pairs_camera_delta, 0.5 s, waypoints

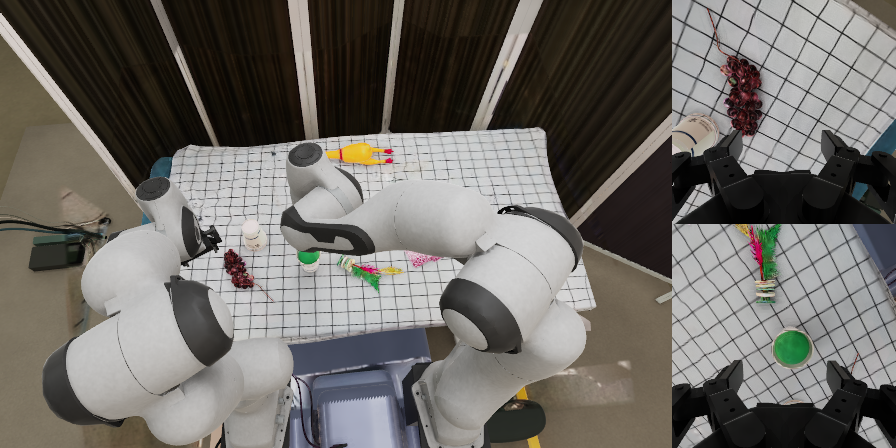R -56 23 1099, 1 49 87, -48 77 -42, 78. L -368 86 1128, 1 49 87, -86 45 -24, 74. Camera 1184, -2 -49 -87

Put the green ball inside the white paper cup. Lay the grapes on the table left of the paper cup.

R: position x=-2 y=-1 z=+2 rotation rx=+0.1 ry=+0.4 rz=+0.3 grip=+1 | L: position x=+0 y=+0 z=+0 rotation rx=+0.0 ry=+0.1 rz=+0.0 grip=+1
